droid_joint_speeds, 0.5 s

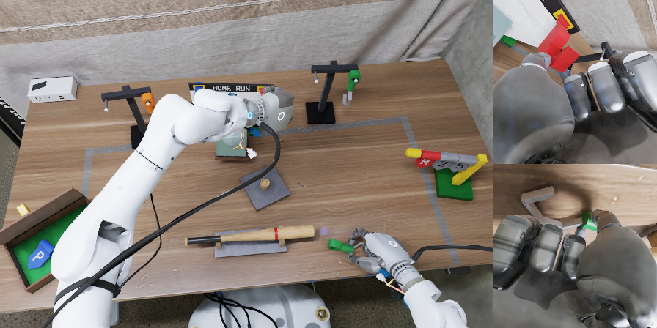R joints -104 -24 11 -129 -40 -6 18, 357 -246 18, 18 38 -91, -91 42 0, 17, tips -46 -147 237, -45 -172 237, -21 -138 141, 0 -139 138, 20 -145 131. L joints -7 23 53 -83 105 -57 3, 673 -60 252, 80 2 -59, 3 -100 1, 17, tips -49 148 233, -48 174 234, -21 140 139, 0 142 135, 20 148 127. Camera 115 69 1030, 47 -6 -88, -13 -99 0

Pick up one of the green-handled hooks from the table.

[0.00, 0.00, 0.00, 0.00, 0.00, 0.00, 0.00, 1.00, 0.000, 0.000, 0.000, 0.000, 0.000, 0.000, 0.000, 0.000, 0.000, 0.000, 0.000, 0.000, 0.000, 0.000, 0.000, -0.01, 0.05, 0.08, 0.01, 0.14, 0.11, 0.20, 1.00, 0.000, 0.000, 0.000, 0.000, 0.000, 0.000, 0.000, 0.000, 0.000, 0.000, 0.000, 0.000, 0.000, 0.000, 0.000]
